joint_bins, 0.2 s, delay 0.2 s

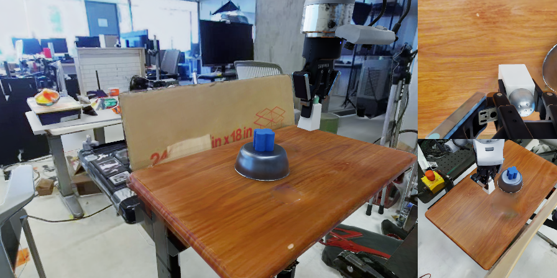R joints 6 18 -14 -124 7 144 -12, 574 -95 112, 3 1 -100, 3 100 1, 32. Camera 265 417 245, 76 -56 -34, -59 -81 0

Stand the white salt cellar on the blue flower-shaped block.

133 127 129 131 126 125 135 0
